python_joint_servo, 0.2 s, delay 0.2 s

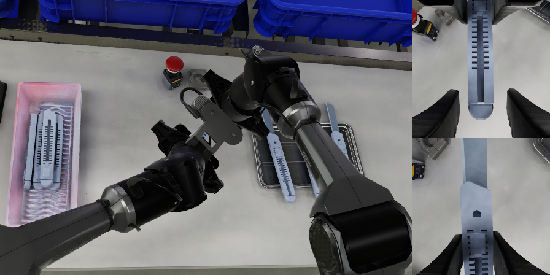R joints 10 104 -83 4 54 53, 412 -202 141, 30 10 -95, -66 -70 -29, 23. L joints -63 120 -102 36 47 -33, 345 -141 141, 58 -24 -78, -67 -69 -28, 42. Camera 5 0 875, 43 -20 -88, -10 -98 18
right.servo_j([0.172, 1.814, -1.446, 0.076, 0.939, 0.928])
right.gripper.move(0.023)
left.servo_j([-1.107, 2.102, -1.780, 0.632, 0.818, -0.581])
left.gripper.move(0.042)

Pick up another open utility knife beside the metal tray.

right.gripper.move(0.000)
left.servo_j([-1.101, 2.111, -1.790, 0.619, 0.832, -0.572])
left.gripper.move(0.035)
